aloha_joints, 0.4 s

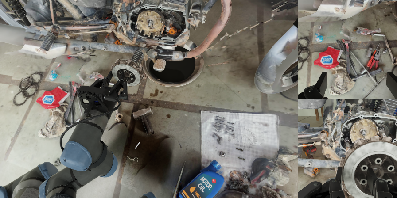R joints -44 -78 -143 20 48 13, 519 -122 447, 96 4 -26, 4 -100 -1, 39. L joints -44 -53 -110 -84 71 41, 372 282 528, 50 4 -86, 1 -100 -4, 88. Camera 249 -377 971, 36 21 -91, 25 -96 -12
[-0.777, -0.919, -1.918, -1.458, 1.237, 0.712, 1.00, -0.772, -1.355, -2.493, 0.351, 0.845, 0.231, 0.44]

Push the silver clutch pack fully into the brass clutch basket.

[-0.777, -0.919, -1.918, -1.458, 1.237, 0.712, 1.00, -1.080, -1.864, -2.217, 0.914, 1.169, -0.006, 0.00]
